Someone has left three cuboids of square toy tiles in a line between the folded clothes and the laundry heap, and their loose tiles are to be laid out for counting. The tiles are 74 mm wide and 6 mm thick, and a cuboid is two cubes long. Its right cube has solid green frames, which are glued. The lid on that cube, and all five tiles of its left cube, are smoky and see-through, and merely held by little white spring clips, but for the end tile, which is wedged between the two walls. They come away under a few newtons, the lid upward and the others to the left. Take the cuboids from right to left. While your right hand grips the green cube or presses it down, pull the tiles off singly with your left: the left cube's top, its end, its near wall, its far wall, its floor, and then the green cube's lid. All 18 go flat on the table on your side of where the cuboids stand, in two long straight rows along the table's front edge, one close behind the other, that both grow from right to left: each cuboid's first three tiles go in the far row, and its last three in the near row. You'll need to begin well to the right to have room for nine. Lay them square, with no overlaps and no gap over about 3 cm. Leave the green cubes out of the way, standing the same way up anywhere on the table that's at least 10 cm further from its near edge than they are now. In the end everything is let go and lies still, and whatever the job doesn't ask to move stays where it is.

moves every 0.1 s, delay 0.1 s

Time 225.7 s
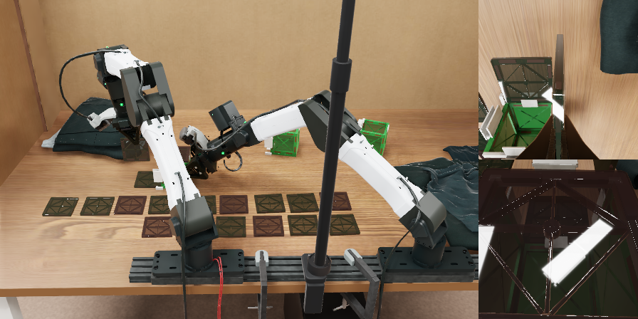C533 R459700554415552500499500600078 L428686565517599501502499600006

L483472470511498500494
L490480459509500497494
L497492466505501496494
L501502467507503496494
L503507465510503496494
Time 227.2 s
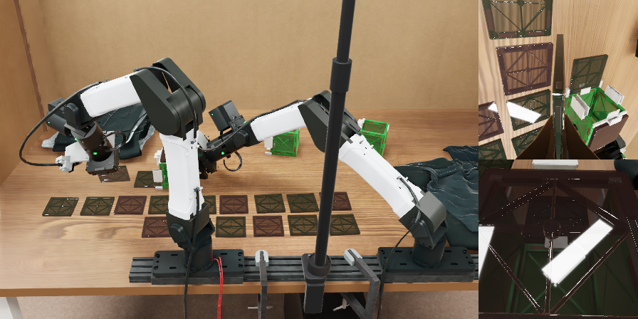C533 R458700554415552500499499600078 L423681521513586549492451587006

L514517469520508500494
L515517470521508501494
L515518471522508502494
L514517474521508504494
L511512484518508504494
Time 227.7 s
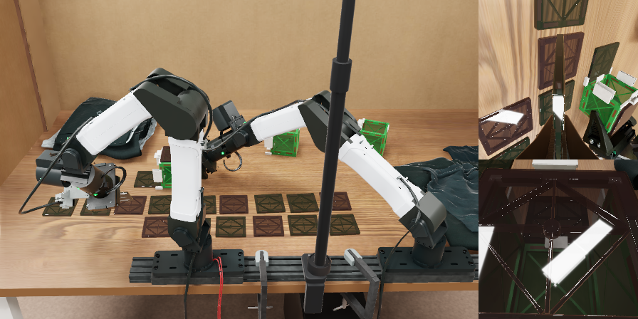C533 R458700554415552500499499600078 L426688505513574566492434575006

L510516493514508502494
L510521498511507500494
L510523499509505499494
L508521499507503498494
L508517500506502498494
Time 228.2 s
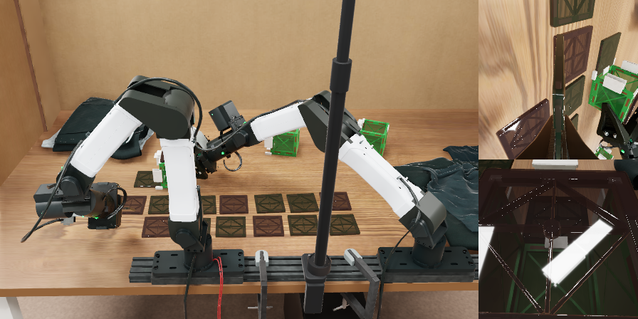C533 R458700554415552500499499600078 L427694501514566573499426567006

L508515500506501497494
L508514500506501497494
L508514500506501496494
L508514500505501496494
L508513500505501497494
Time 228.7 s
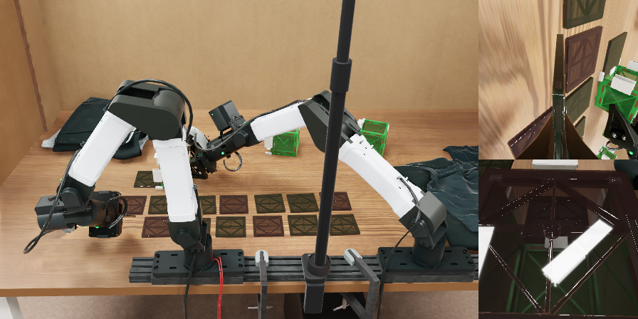C533 R458700554415552500499499600078 L427698500514565575500424565006

L508510501505501497494
L508507502505501496494
L507506502504500496494
L507506502504500496494
L507505502504500496494
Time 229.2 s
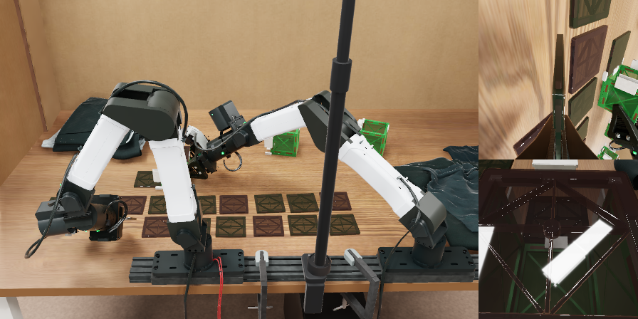C533 R458700554415552500499499600078 L428699499514564575501424565006

L507505502504500496494
L506504501503500497494
L503502501
L502502500
L501501500
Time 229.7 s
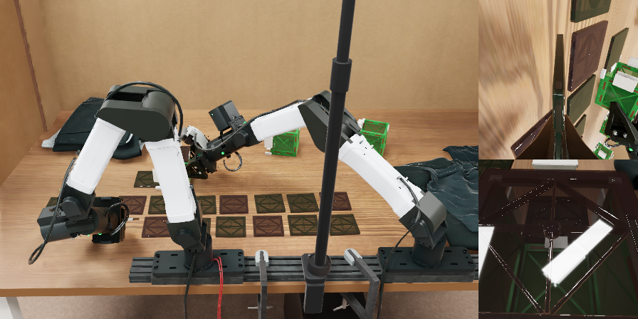C533 R458700554415552500499499600078 L429700500516561578499421562006

hold
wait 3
L501501499500500500529
L501501499500500500529
L502510495500500499519
L501518490500499498500
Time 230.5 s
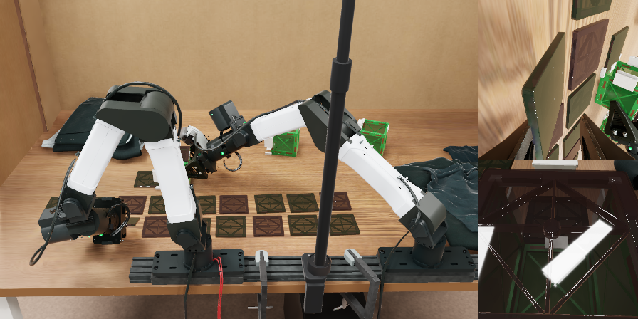C533 R458700554415552500499499600078 L429701500517560578498421562033

L499516482499499499500
L496509477499499502500
L490493482498502509500
L486480489498505513500
L486460507496510517500
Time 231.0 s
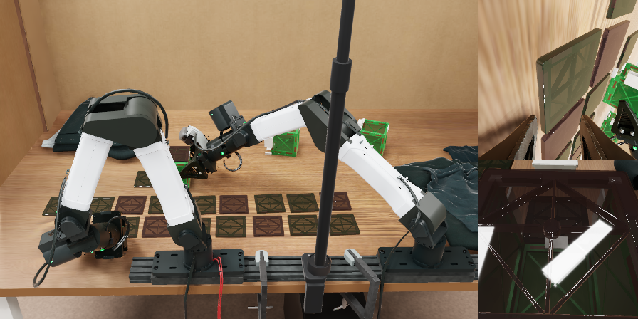C533 R458700554415552500499499600078 L430705494516560579493421561033

L487444521493513520500
L495449531489511512500
L503462534485504500500
L506478525485498492500
L505484527484494491540
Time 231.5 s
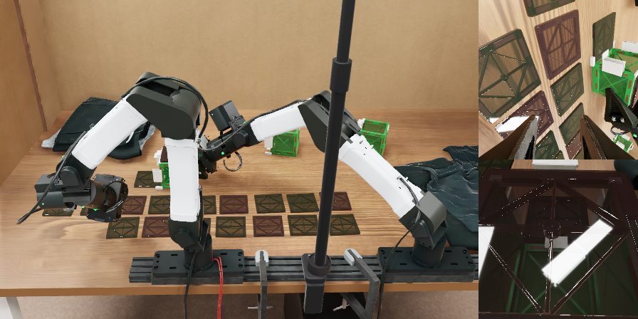C533 R458700554415552500499499600078 L429689502518568571516427566033

L502485531483494493540
L503482538482494494537
L497484526486493497519
L496488527486493498509
L497492532485494498500
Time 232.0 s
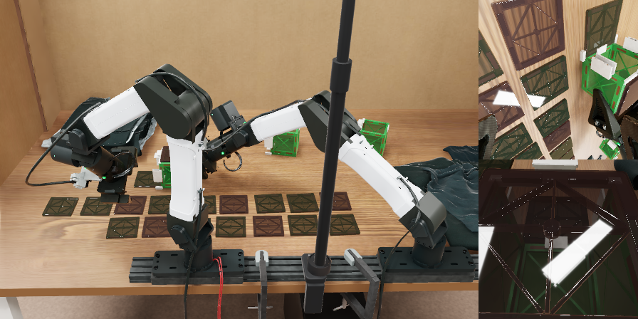C533 R458700554415552500499499600078 L434685515527578556509440579090

L499493541483495497500
L498495532485494497500
L497498532485493498500
L498500535484494499500
L499502542483495500500
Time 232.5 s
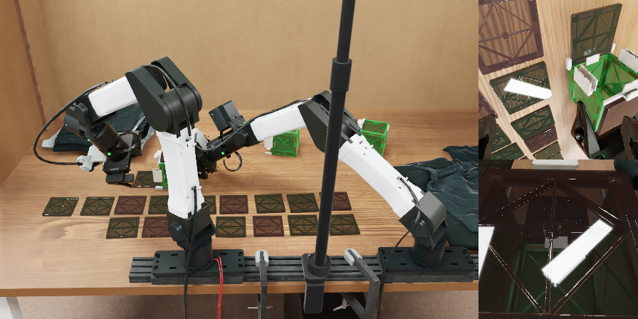C533 R458700554415552500499499600078 L435684529530586541505456590091

L498501534486495501500
L497505532486495501500
L498509533484495501500
L499514539483496501500
L499510529487496502500
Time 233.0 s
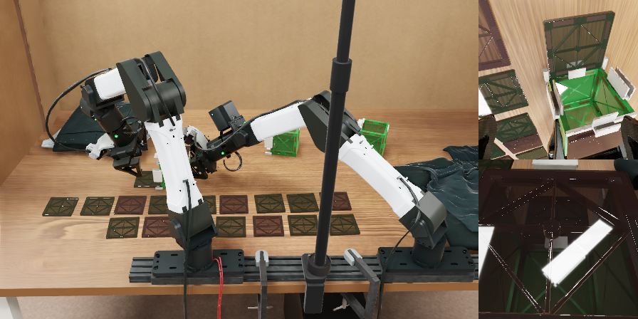C533 R458700554415552500499499600078 L436688544534591523503474597091

L498517522487496502500
L498522518486497502500
L499528519485498501500
L501522515487498502500
L499517510492498503500
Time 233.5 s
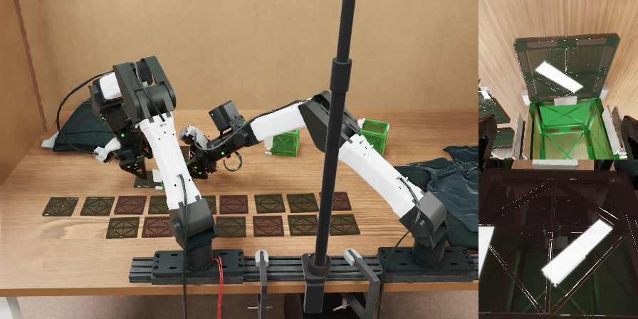C533 R458700554415552500499499600078 L438699552537593506501493600091

L497513508496498504500
L497513506497499504500
L498513506498499504500
L499511505498499504500
L500507503498500503500
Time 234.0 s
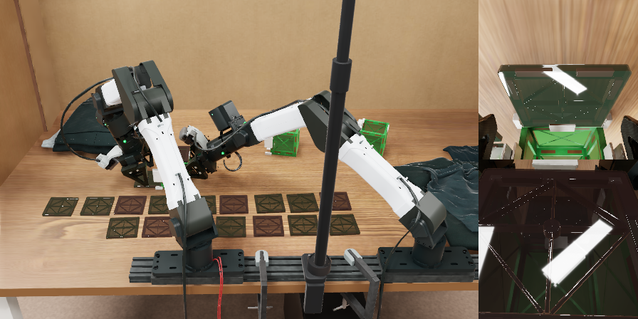C533 R458700554415552500499499600078 L437705553537593502500498600091

L502509500497500502500
L503511500497500502500
L503512500497500502500
L503513499496500502500
L503510499496500502500
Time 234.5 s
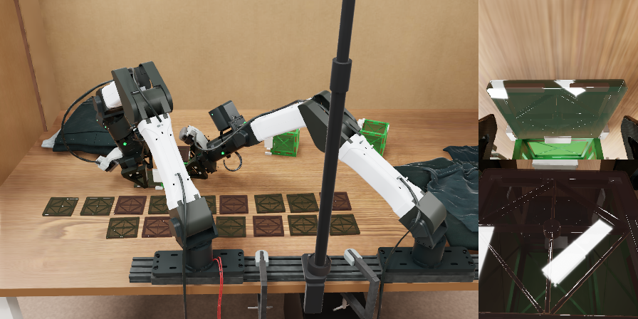C533 R458700554415552500499499600078 L436708554536593503500497600091

L503507499497500502500
L504504500497500502500
L504505499497500502500
L503505499497500502500
L503505499497500502500
L504504499
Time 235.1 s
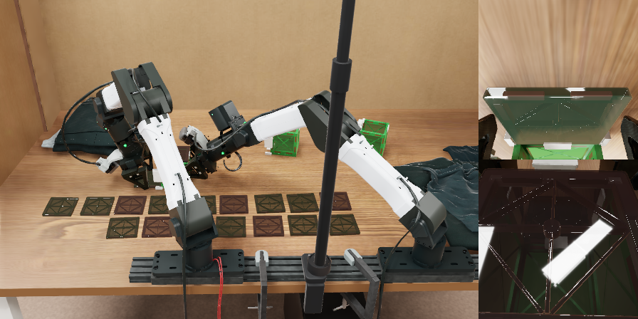C533 R458700554415552500499499600078 L436709554536593503499498600091

L504504500
L504504500
L504504500
L504504500
L504504500
L504504500
L504504500
L504504500498501501477
L504504500498501501477
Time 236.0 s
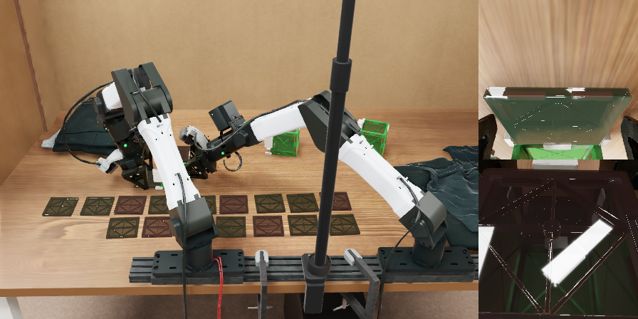C533 R458700554415552500499499600078 L436709554535594502499498600085

L503504501499501501489
L503503501499501501495
L503503501499501501495
L503503501499501500495
L503503501499501500505
L503503501
L503503501
L503503501
L503503501
L503503501
L503503501
L503503501
L503503501
L503503501
L503503501
L503503501
L503503501
L498503502
L493502502500500501500
L488502503
L484501502
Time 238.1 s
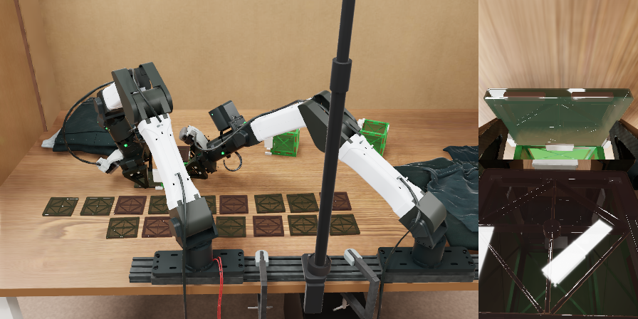C533 R458700554415552500499499600078 L436709553535594501499499600074

L482493503
L482485503501501502500
L476476492502499503500
L471467481502498503500
L466465469502497503500
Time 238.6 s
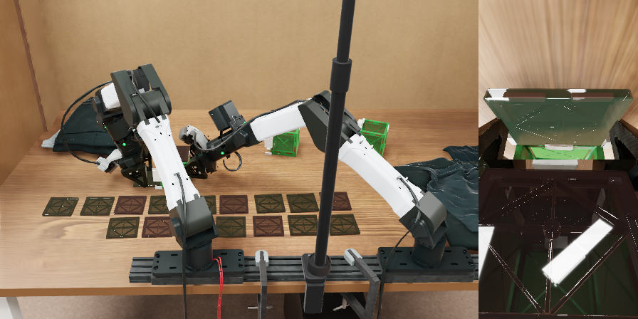C533 R458700553414552499499499600078 L436709553537593498501502600074

R502501503 L462464462504497504500
R505502510501503499490 L463464458504498505500
R506501515502505499490 L472468463503500505500
R505500510501503500490 L476478466503501504500
L478483464503502503500
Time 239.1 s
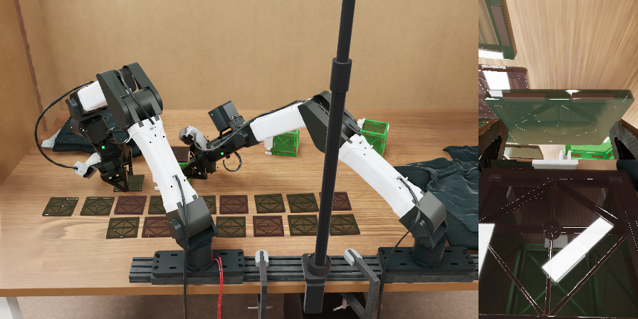C533 R459700554415552500499500600078 L425703539536593499496503600074

R498500494 L474483459503502503500
R497500493 L476482467504502504500
R497500493 L476482467504502504500
R497500493 L477484465504503504500
R498500494 L474485459504502504500
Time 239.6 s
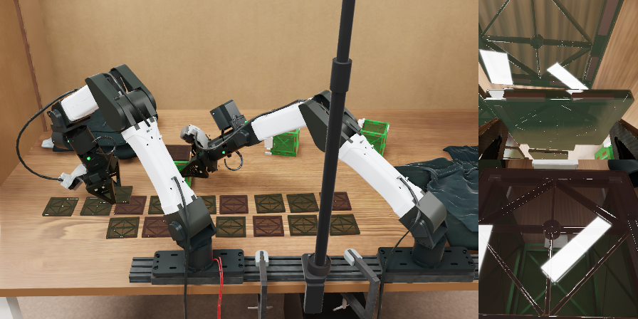C533 R459700555415552501501499600078 L419703526537593498496504600074

R499500496 L477485466504502504500
R499500496 L477487466504502504500
R499501496 L477488467504503504500
R500501497 L477489465503503504500
R500501497 L478490468503502505500
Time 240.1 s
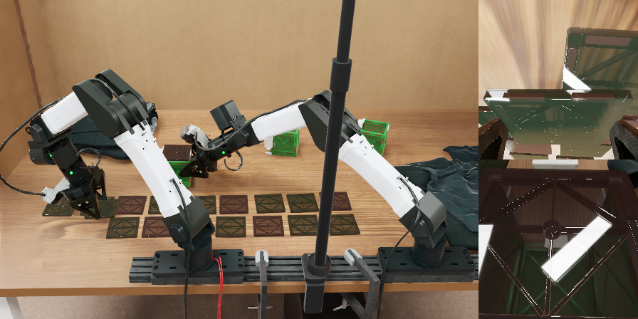C533 R459700555414552501501499600078 L412704513538593499496502600074

R500501497 L484489476503503504500
R500501497 L487494483502502504500
R500501497 L489497487502502504500
R500501497 L490499488502501503500
R500501497 L492499487
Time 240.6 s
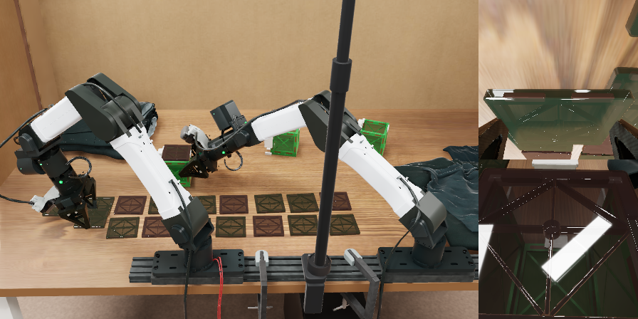C533 R459700555414551501501499600078 L408706507536593499499501600074

R500501497 L492500488
R500501497 L493501488
R500500497 L494502489
R500501497 L494504488
R500501498 L495504489
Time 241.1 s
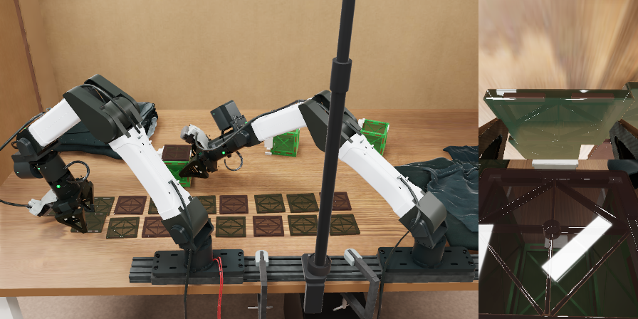C533 R459700555414551501501499600078 L406707505534594500499500600074

R500500498 L496503489
L496503489
L496503489
L497503489
L497502490
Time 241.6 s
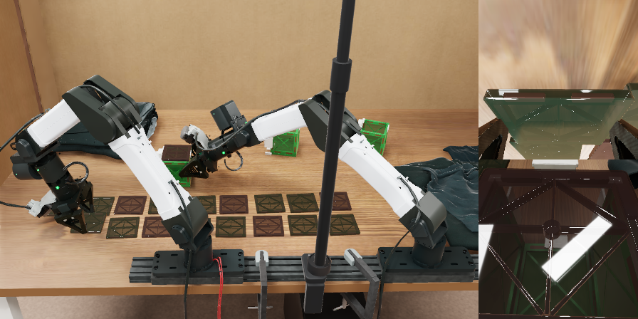C533 R459700555414551501500499600078 L406707505535594501500499600074

L499501492
L499497498
L500497499
L500497499
L500497499
L500497499
L499498499
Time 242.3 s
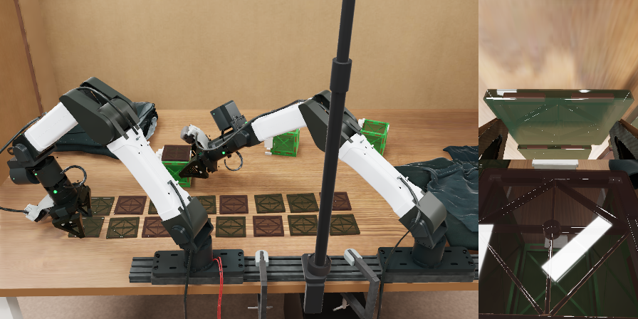C533 R459700555414551501500499600078 L405709503535594501499500600074

L499498500
L499498501
L499498501
L499498501
L499498501500499501514
L499498501500499501513
L499498502501499501507
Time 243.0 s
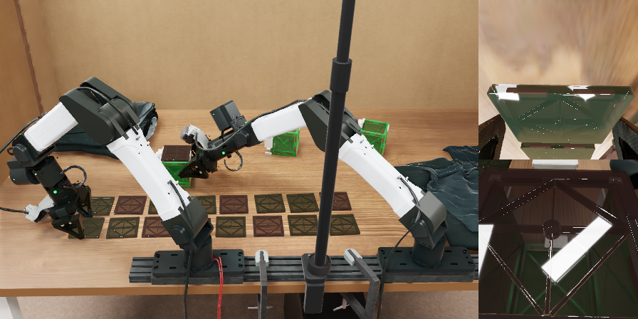C533 R459700555414551500500499600078 L405709502535594500499501600082

L499499504
L499499504
L499499503
L499491503502500502500
L498483503502500504500
L495468511504501507500
L495457517505502509500
L506459523503503506500
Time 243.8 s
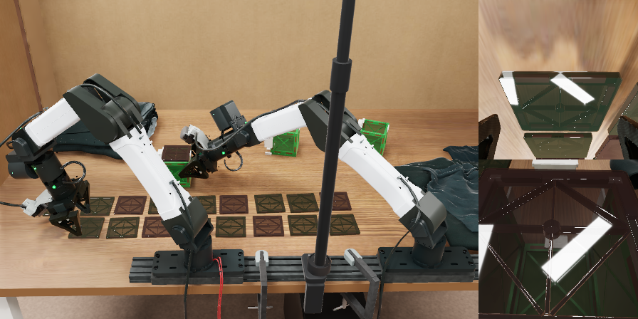C533 R459700555414551500500499600078 L404704502531595501499499600086

L516464529502504504500
L526470530501505500500
L521478523501503500500
L522481525501500499500
L526482528501497499500
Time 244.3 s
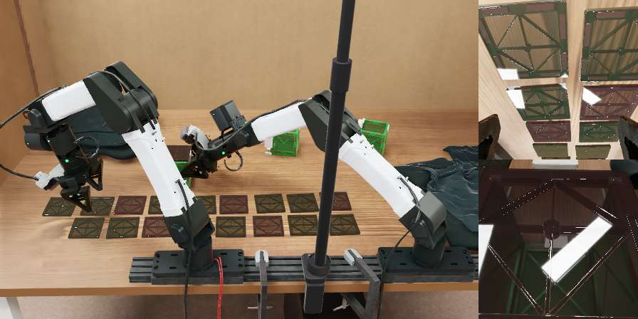C533 R459700555414551500500499600078 L412693510529596498506500600086

L532481533501496498500
L527483528502495498500
L527485527502495497506
L529486529502496498506
L533485535502497498500
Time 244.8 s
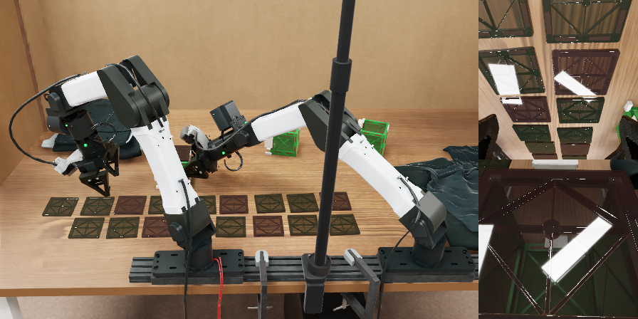C533 R459700555414551500500499600078 L421688518530595498504501600088

L528486529502497498500
L526485529502497498500
L526484531503497499500
L530482537504498500500
L525485530503497499500
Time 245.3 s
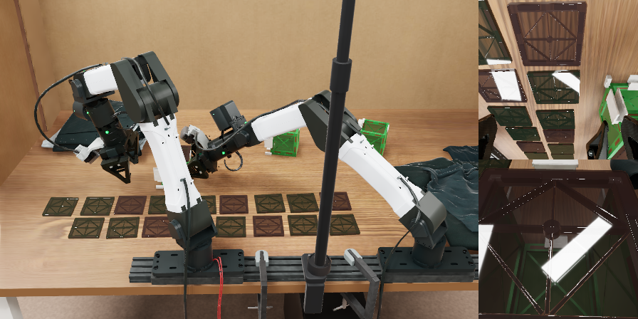C533 R459700555414552500500499600078 L433685530531595497504502600091

L525484531503496499500
L527484532503496499500
L532485537502497498500
L527488529502497497500
L526493529501496497500
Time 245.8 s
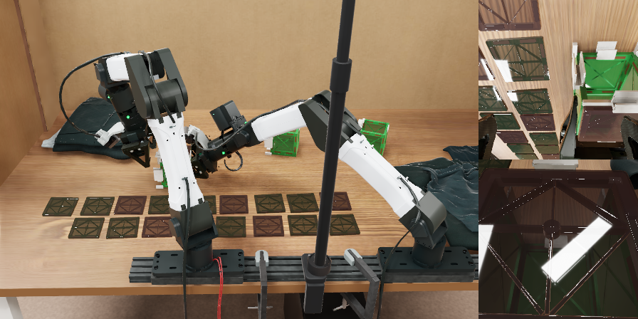C533 R459700555414552500500499600078 L443681541530595500503499600091

L529498529499496496500
L531500533499497496500
L529502529499497496500
L520510520498496496500
L513515514499496497500
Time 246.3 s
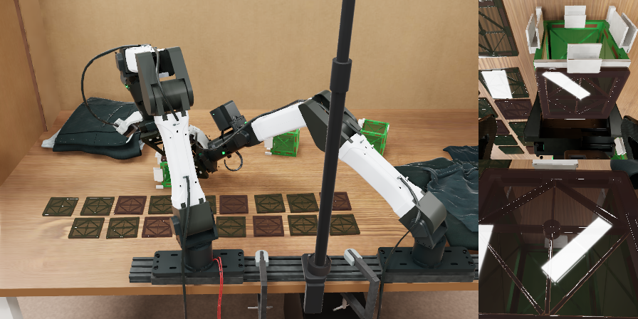C533 R459700555414552500500499600078 L453679550531595501501499600091

L509518511499497497500
L510520506497498496500
L512520502496499496500
L511517501496500496500
L510516501497500496500
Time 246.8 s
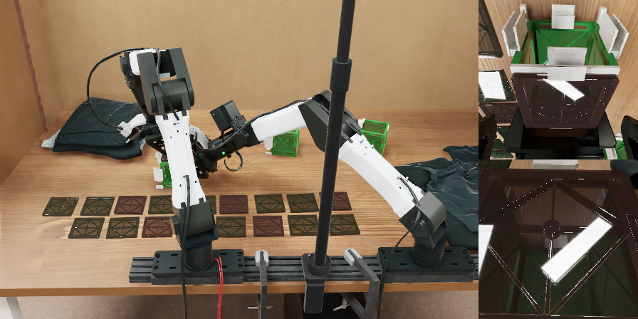C533 R459700555414552500500499600078 L454683553530595503498498600091

L509517501497501496500
L509518500497501496500
L509519500497501496500
L509516500497501496500
L509513500497501496500
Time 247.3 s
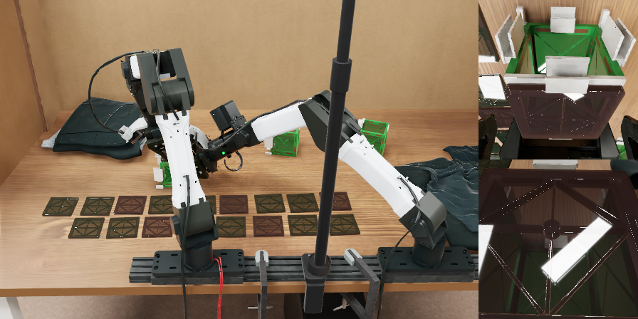C533 R459700555414552500500499600078 L454686554530595503497498600091

L508511501497501496500
L508510501497501496500
L508510501497501496500
L508509501498501497500
L507506502499501497500
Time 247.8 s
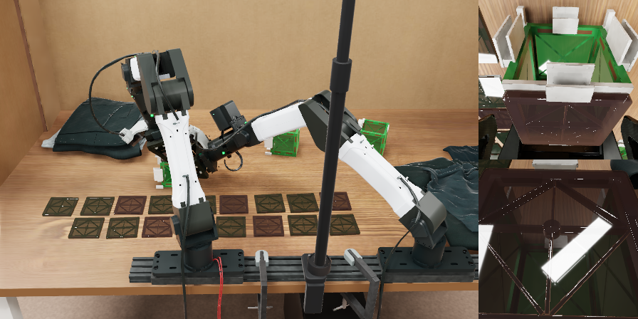C533 R459700555414552500500499600078 L455687553532595502497499600091

L505503501
L502502500
hold
hold
hold
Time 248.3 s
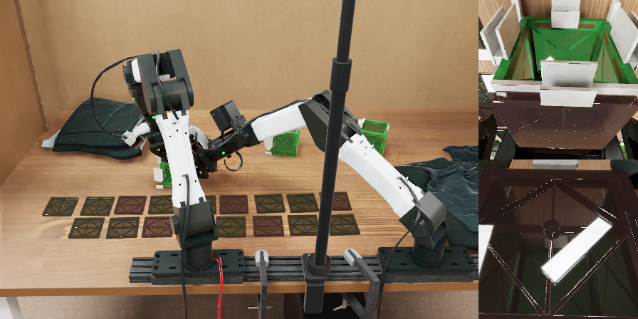C533 R459700554414552500500499600078 L456689554534594501498500600091

L500499500
L500497500
L500497500
L499497501
L500497501
L499497501
L499497501
L499497501
L499497501
L499497501
L499497502
L499498502
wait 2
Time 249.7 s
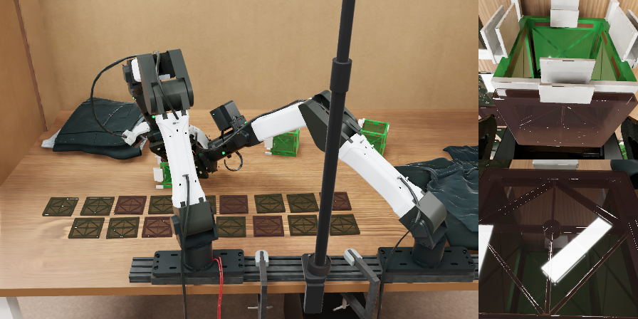C533 R459700554414552500500499600078 L456688554534594501498500600091

hold
L500499500500500501477
L500499500500500501477
L500499500500500501489
L500500500500500500494
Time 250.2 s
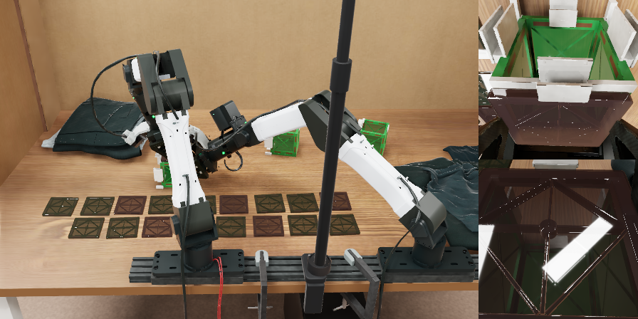C533 R459700554414552500500499600077 L456688554534594501498500600074

L500500500500500501494
L500500500500500501494
L500500500500500500504
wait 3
L499496500
L499491501501500501500
L499487502
L499484502
L499487501
L500491500501499499500
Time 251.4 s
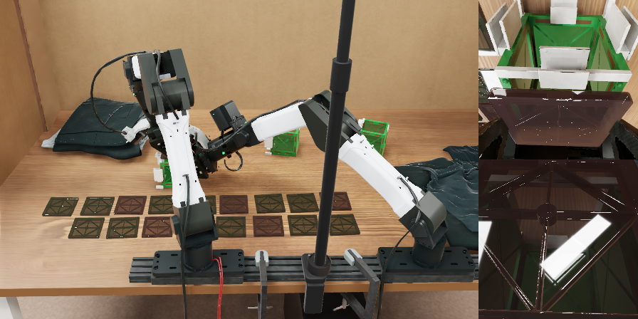C533 R459700554414552500500499600077 L456686554533594500498500600074

L491488501
L480484504502498500500
L472481503504498501500
L467483494
L463491483
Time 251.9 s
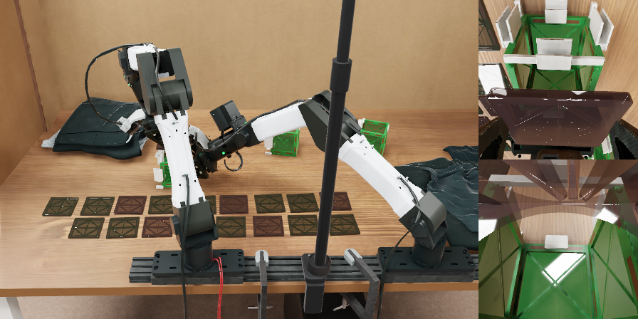C533 R459700554414552500500499600077 L452679555532595502497498600074

L460497479499500499500
L459502474498500499500
L468503481
L469507479
L468510476
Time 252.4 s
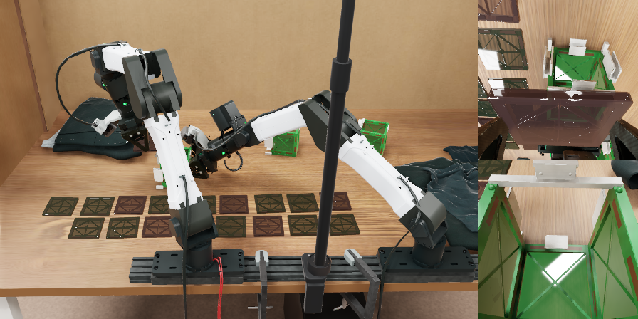C533 R459700554414552500500499600077 L440676548533594502493500600074

L463513470
L472513474498502498500
R501496503501501500490 L474517472497502497500
R502491506 L474521471497503497500
R503487509501503500490 L468523467497502497500
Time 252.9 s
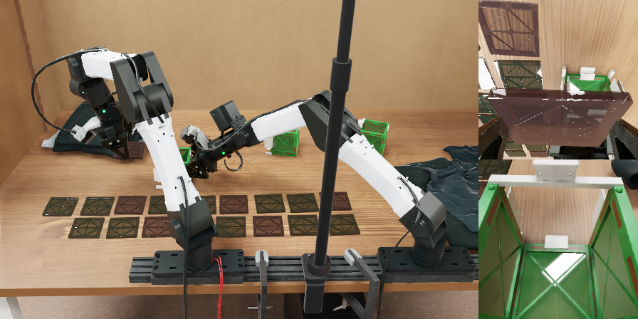C533 R459700554414552500500499600077 L427677540532595504494498600074

R502485509501503501490 L474520472497502497500
R504484516501505501490 L474521472498503498500
R506482522501508501490 L473521472499503498500
R508481528501510502490 L468522468499502498500
R509481529501510502490 L474520473499502498500
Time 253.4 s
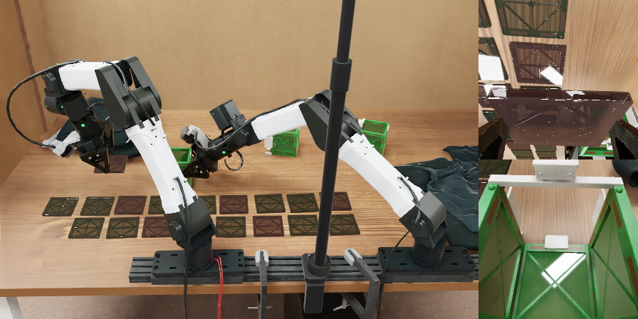C533 R459700554415553500500500600077 L416682531533594503493499600074

R512481537501513502490 L473519474499503499500
R514480544502516502490 L471519474500504499500
R515479549502518502490 L465520471500503500500
R513479543502516502490 L471517475
R512479543502516503490 L471516475500503500500
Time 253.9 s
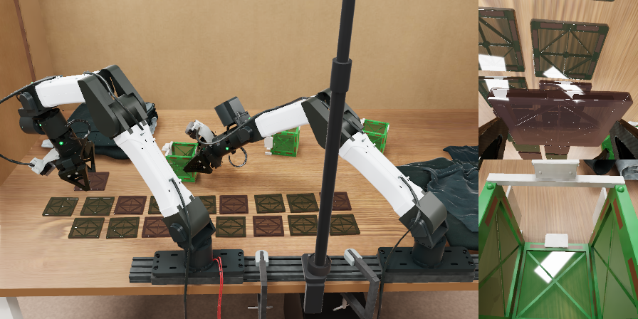C533 R463700562417555509512501599077 L405689521534594502494500600074

R510480542503515504490 L469517474501503500500
R510481544503516504490 L465521470501503500500
R508481539503513505490 L473518473
R507485537503512505490 L474519473500503499500
R505490534502511505490 L474519475500503500500
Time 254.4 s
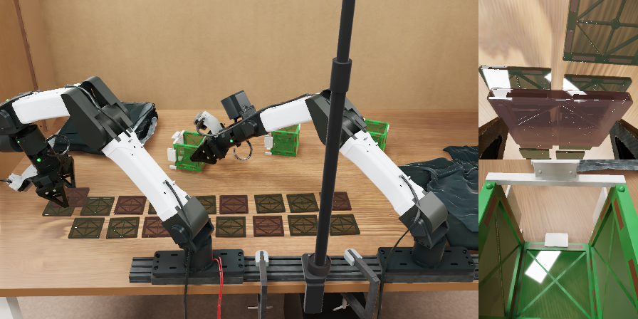C533 R468699573420556523528500596077 L394694513533594502495500600074

R504492533503510505490 L474520473
R504493531503510504490 L478519473
R503491526503508504490 L484514479
R502491523503506505490 L490515484
R501492520503505505490 L493516487
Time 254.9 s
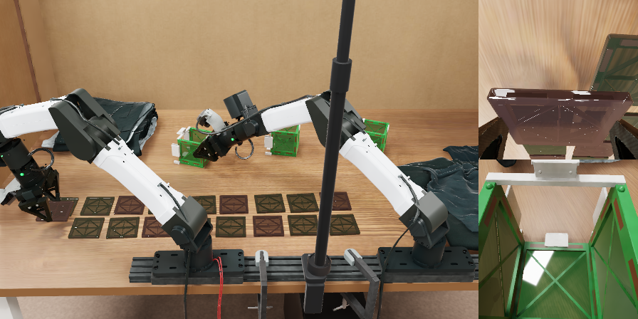C533 R470700580423556531537500593077 L386700507532595502496499600074

R501494520502504505490 L493518488
R501494519502504504490 L493518488
R501495518502504504490 L493517488
R502497517502504504490 L493515488
R502498517502504504490 L494515489
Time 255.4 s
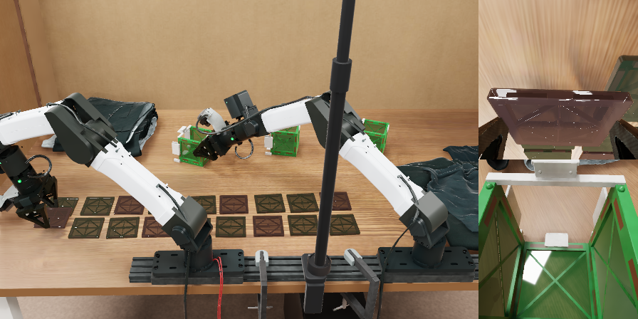C533 R470700582423555533539500592077 L384704505533594501498500600074

R503500517502504503490 L493515489
R503500516502504503490 L494513490
R503500516502503503490 L495510490
R503500515501503503490 L496508491
R503500515501503503490 L496507491
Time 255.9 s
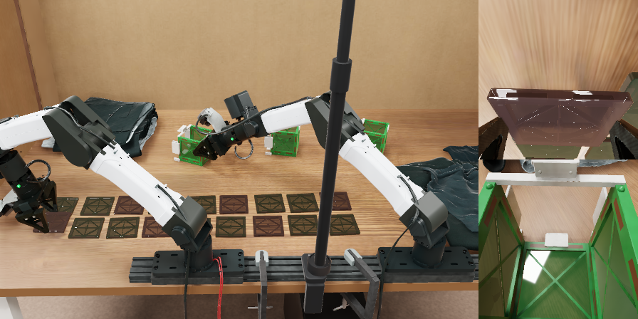C533 R470700582423554534540500592077 L383706504533594501498500600074

R503500514501503503490 L496507491
R503500514501503502490 L496507491
R504500511 L497506492
R502500507 L498504496
R501500503
